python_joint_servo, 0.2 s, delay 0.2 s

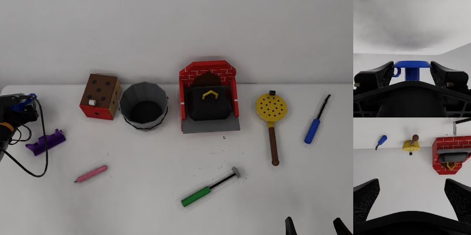R joints -2 1 4 7 17 -5, 181 -297 166, 95 -1 -32, 2 100 3, 100. L joints 27 133 -75 38 -25 -28, 539 493 52, 84 14 -52, -16 99 1, 72. Camera 143 -3 776, 44 0 -90, 0 -100 0
right.servo_j([-0.037, 0.020, 0.066, 0.115, 0.293, -0.082])
right.gripper.move(0.100)
left.servo_j([0.478, 2.320, -1.315, 0.661, -0.435, -0.482])
left.gripper.move(0.072)

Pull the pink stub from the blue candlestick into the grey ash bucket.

left.servo_j([0.480, 2.319, -1.310, 0.647, -0.454, -0.473])
left.gripper.move(0.031)
